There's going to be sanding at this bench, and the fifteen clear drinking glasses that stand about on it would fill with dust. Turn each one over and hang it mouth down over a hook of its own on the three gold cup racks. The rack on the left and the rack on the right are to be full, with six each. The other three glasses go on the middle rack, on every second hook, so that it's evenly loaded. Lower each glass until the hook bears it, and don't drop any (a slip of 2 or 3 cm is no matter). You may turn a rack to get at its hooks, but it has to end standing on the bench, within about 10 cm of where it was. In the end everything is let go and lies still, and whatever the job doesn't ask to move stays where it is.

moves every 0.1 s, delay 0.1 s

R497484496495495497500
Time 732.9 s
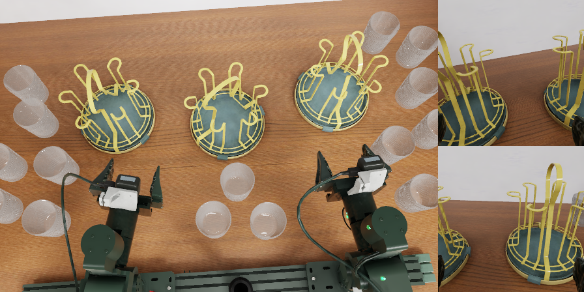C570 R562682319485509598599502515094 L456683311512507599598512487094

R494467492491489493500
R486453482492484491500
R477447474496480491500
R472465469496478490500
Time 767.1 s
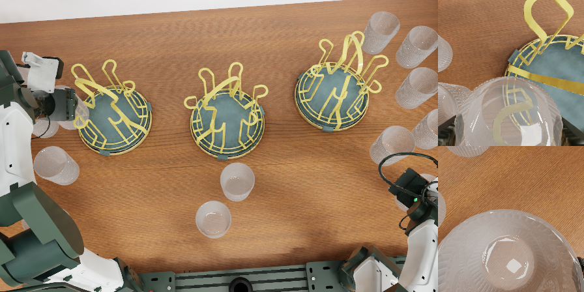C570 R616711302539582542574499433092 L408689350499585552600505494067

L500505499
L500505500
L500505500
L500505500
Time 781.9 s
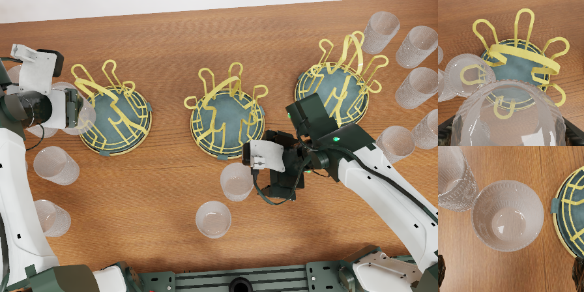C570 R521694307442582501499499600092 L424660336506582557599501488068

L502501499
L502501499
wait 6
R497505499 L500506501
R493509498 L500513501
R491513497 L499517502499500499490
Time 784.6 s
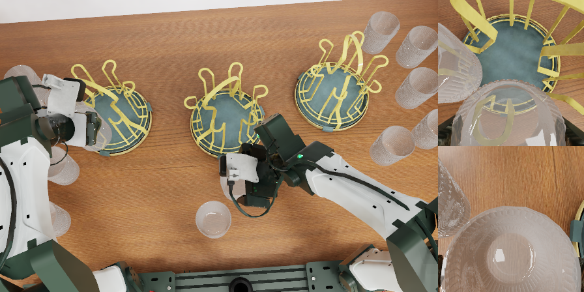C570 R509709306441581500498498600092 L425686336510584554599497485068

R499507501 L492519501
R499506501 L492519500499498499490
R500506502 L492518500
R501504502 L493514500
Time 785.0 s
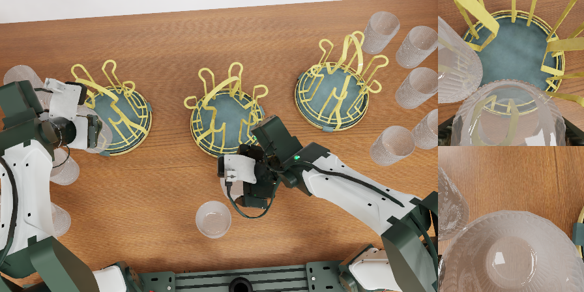C570 R508710306441581500498499600092 L425689335510584554599497486068

R501503502 L494509502
R501502501 L494508502
R501502501 L494508502
R502502502 L494508502
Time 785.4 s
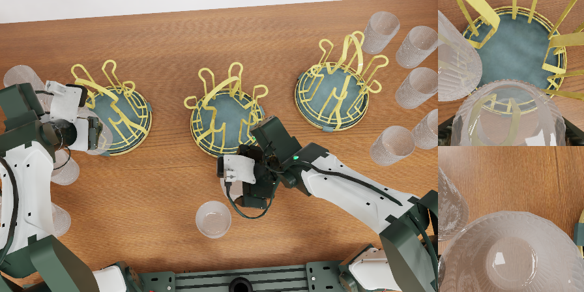C570 R508710306441581500498499600092 L424690335510584554599497486068

R502502502 L494508502
R501501501 L495508501
L497506500
L499505499
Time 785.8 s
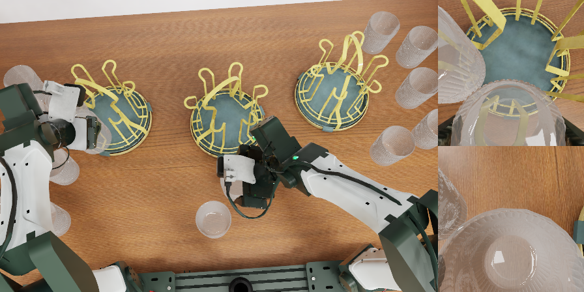C570 R508711306442582501499499600093 L423691336510583554599497487068

L499505499
L499505499
L499505499
L499505498
L499505498
R500500500499500500460 L499505498498500501526
R500500500499500500460 L499505498498500501526
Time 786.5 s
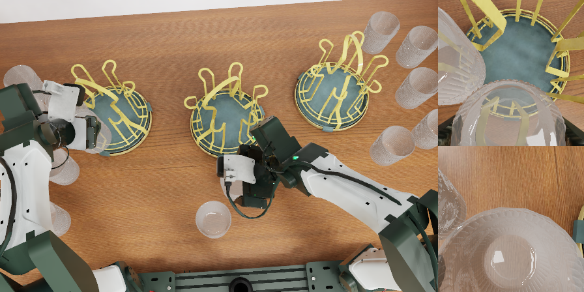C570 R508711306442582501499498600077 L423691336510583555599497486071

R500500500500500500460 L499505498498500501522
R500500500500500500460 L499498498
R500500500500500500460 L499496499
L500496499
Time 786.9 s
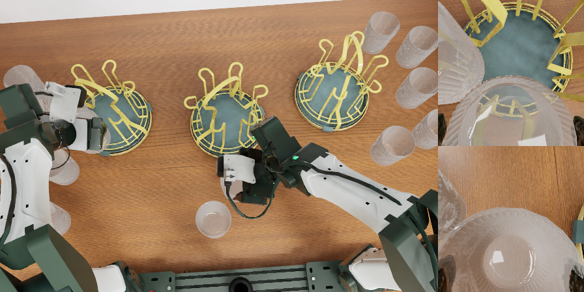C570 R508711306442582501499498600077 L423693336511584553599496487093

R500485500 L500484497502500500500
R500471500 L501473495503500499500
R498451502499502503490 L498458494505500500500
R494435507500504508490 L496445498508500501500
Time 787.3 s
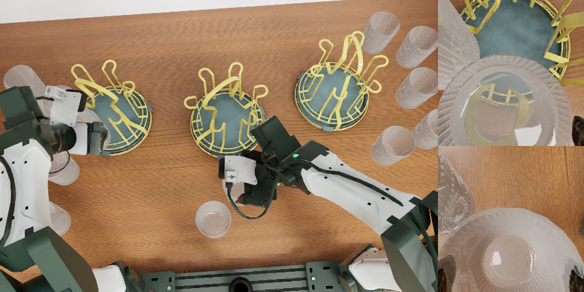C570 R511710303446584495499505600077 L424692332512587548599494488093

R488426514500508516490 L497438499509500496500
R487426514497512521490 L499438499508500490500
R490434509492514521490 L507443502508500485500
R491438505489513521490 L515448507509500483500
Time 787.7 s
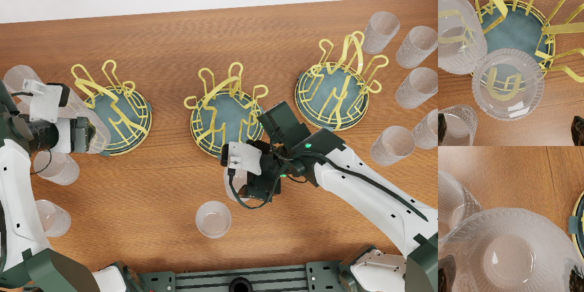C570 R510695305439579496510513599077 L422675328516585550599487491093

R490439504488513522490 L524459509507500481500
R491438504488514523490 L528465509505499479500
R492439503488514523490 L531471508504498478500
R492438503488513523490 L533473508504497477500
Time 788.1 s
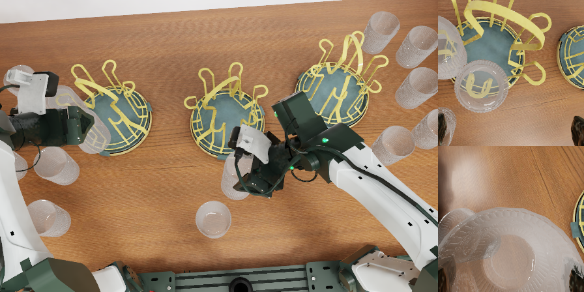C570 R510686306429571496522528593077 L427667328528581552596473491093

R492439503488513523490 L534475507503497477500
R493439503488513523490 L537473507503498477500
R495440502488513523490 L537472506504498477500
R497443500487513522490 L537471505504498477500
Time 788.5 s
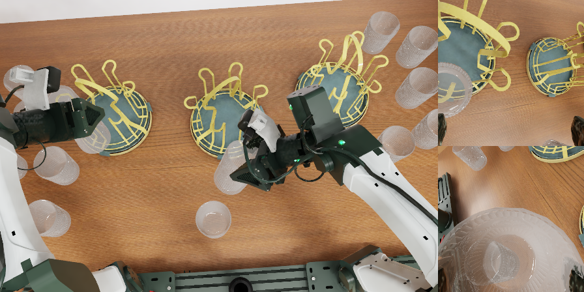C570 R508673309417556501532546583077 L437663329543573554588452495093

R499448498485512521490 L537470503504498477500
R501454496482512520490 L538472501504498477500
R503458496481512519490 L538475500503499476500
R503459497481512519490 L538476499501499476500
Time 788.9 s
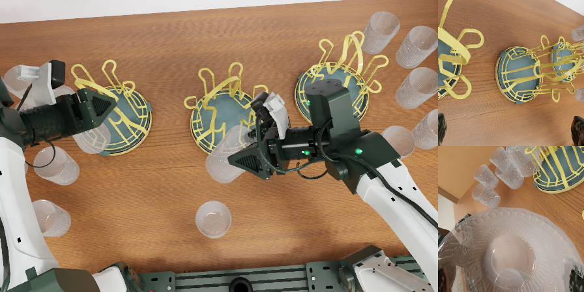C570 R507663311410542508534560572077 L444658331552564557579439496093

R504459499481512519490 L538476499501499475500
R506461500481512518490 L538477498500499475500
R507464503480512517490 L539477496499499475500
R508465506480512517490 L538477495498499475500
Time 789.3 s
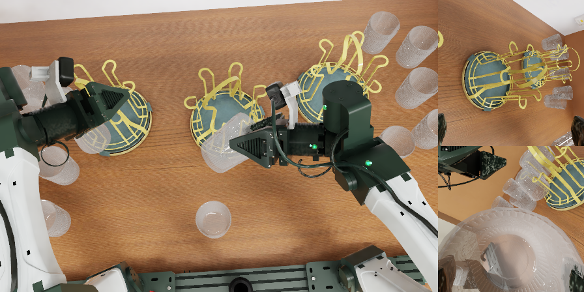C570 R508652314405527517532578554077 L455653332563549560564423496093

R509468511481513517490 L538478494497499474500
R510471514481513517490 L538479494496500474500
R511476519482514517490 L539481493494500473500
R512480523482515516490 L539482493493500473500
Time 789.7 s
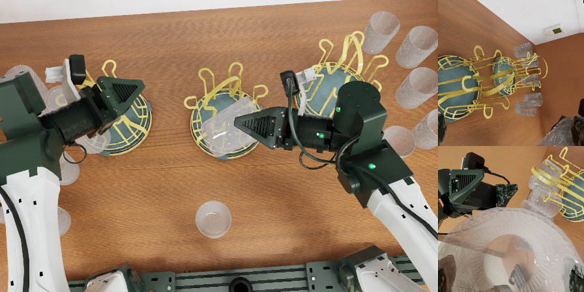C570 R509645320405514526523590536077 L465648334569533564548413492093

R511487528481516516490 L538484493491500473500
R510492533481516516490 L538485494490500474500
R507496540480517516490 L538488498489500474500
R504496543480518516490 L537490502489499475500
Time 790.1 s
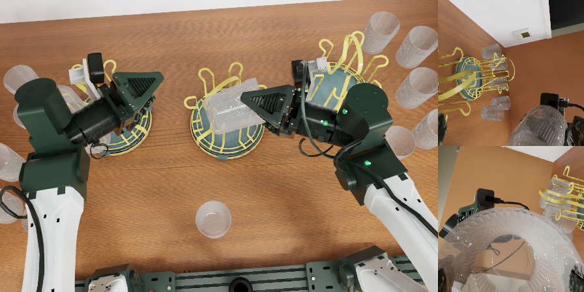C570 R510643327407506535514597520077 L475644334575517564530405490093

R499493545484516513490 L533493507488498477500
R495490545489513511490 L530496511488497479500
R492482542495510509490 L525499514489496482500
R494470527502507507490 L522507518489496487500
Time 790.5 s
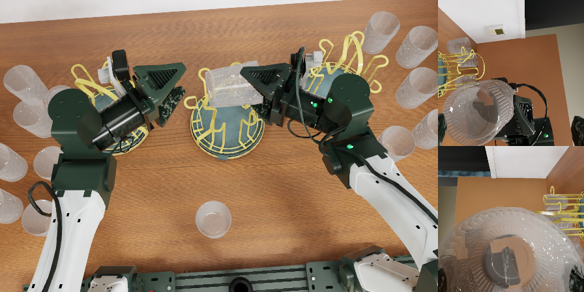C570 R510650341412508547507600496077 L487640336578503562510401492093

R498464513506504506490 L519508519491496491500
R499464505509503505490 L517506517494497495500
R499466503509502504490 L515502515497498496500
R499468503509502503490 L513497512500498497500
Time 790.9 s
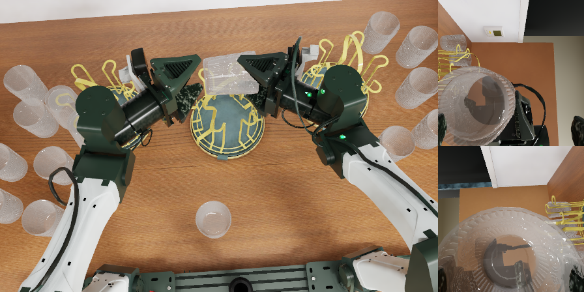C570 R509650346414507550504600493077 L493644341577502564503400501093

R499469503508501503490 L512494510501499497500
R499473500507500503490 L513492507
R498480498505499502490 L515492506500502497500
R500491497 L513488507502501497500
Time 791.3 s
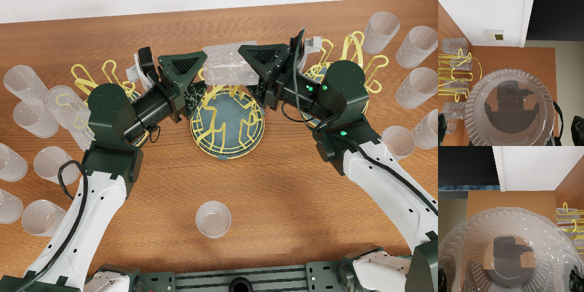C570 R508643348415502552501600499077 L496646344576503565502400503093

R501495497 L511486507503501497500
R501496498 L510486506503500498500
R501496498 L507487504
R501496498 L506486503503500498500
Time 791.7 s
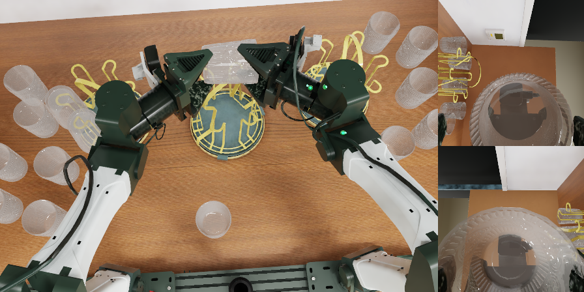C570 R508643348414502552501600499077 L498646345576502565501400502093

R501496498 L505486503503501498500
R501497498 L505487502502501498500
L505487502502501498500
L504489501
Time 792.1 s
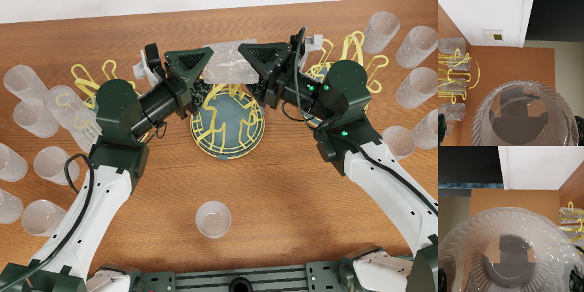C570 R508642347414501551501600500077 L498644346576501565500400501093

L503494501
L501498501
hold
hold
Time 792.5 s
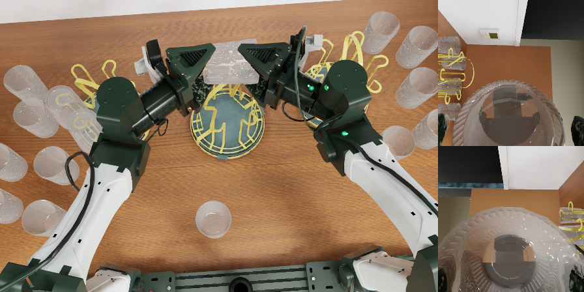C570 R508642347414501551501600500077 L499643346576500565499400501093

hold
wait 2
L500500500500500500460
L500500500500500500460
L500500500500500500460
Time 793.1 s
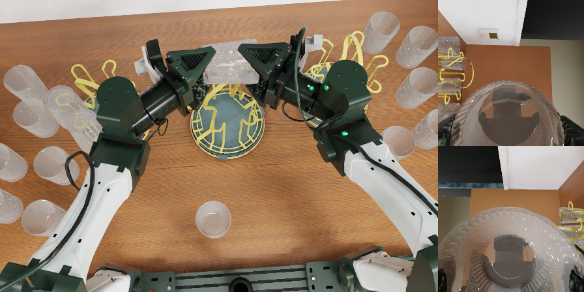C570 R508642347414501551501600500077 L499643346576500565499400501068

L500500500501500500460
L500500500501500500460
L500500500501500500460
hold
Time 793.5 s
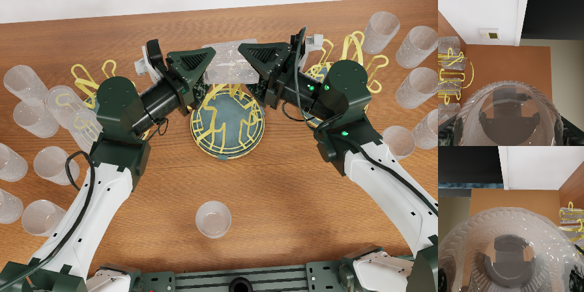C570 R509642347414501551501600500077 L499643346576500565499400501068

hold
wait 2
R500501500500500500517
R500501500500500500517
R500502500500500500515
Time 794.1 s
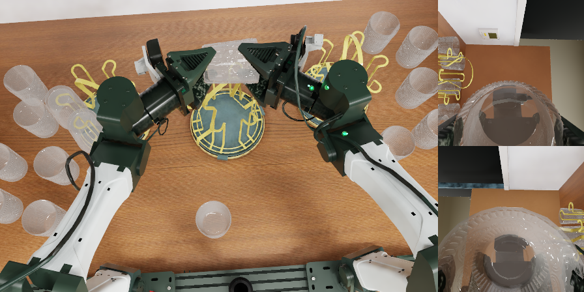C570 R509641347414500552501600501092 L499643346576499565499400500068

R499503501
R499504502
R500504502
R513506499 L487499495
R526507496 L474499492
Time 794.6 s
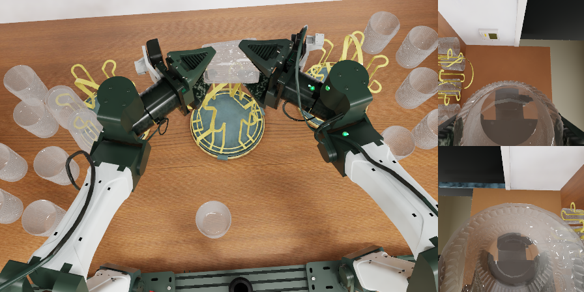C570 R509641346414500551500600502092 L499643346576500565499400501068

R536513491498501494500 L467496488498498506490
R542518486497502489500 L465494486496496510490
R536519484499501487500 L472488486499496512490
R533525484501500484500 L476472487505497513490
